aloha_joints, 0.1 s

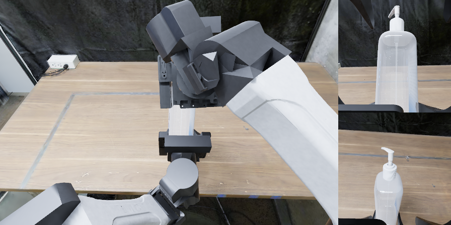R joints 41 111 134 -72 31 27, 375 -14 321, 76 -2 -65, 2 -100 4, 74. L joints -49 103 45 66 -50 8, 393 5 183, 100 2 9, 3 -100 -4, 66. Camera 38 21 643, 69 3 -73, 2 -100 -2
[-0.850, 1.801, 0.786, 1.144, -0.868, 0.141, 0.89, 0.722, 1.935, 2.339, -1.260, 0.544, 0.478, 1.00]

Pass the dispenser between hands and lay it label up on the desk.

[-0.752, 1.754, 0.741, 1.150, -0.772, 0.092, 0.34, 0.743, 1.855, 2.372, -1.358, 0.562, 0.519, 1.00]
